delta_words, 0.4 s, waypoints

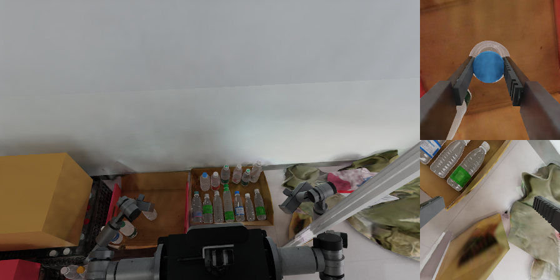R 394 1187 430, -3 95 31, 70 -20 69, 92. L -356 1286 424, 6 97 25, 98 -1 -19, 28. Camera 1486, 0 83 56, 100 0 0

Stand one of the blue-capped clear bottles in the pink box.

R right 0 tipaway 0 L left 1 down 20 tipaway 0 close 28
